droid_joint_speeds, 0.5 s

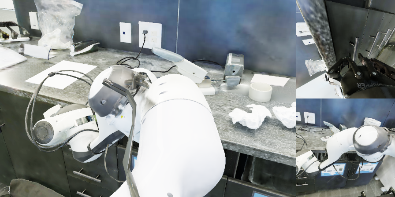R joints 26 84 42 -63 -138 136 34, 579 638 -101, 78 29 -55, -57 0 -82, 35. Camera -143 -21 571, 78 38 -49, 43 -90 0

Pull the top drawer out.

[0.05, 0.03, -0.05, 0.10, 0.05, 0.05, -0.01, 0.60]
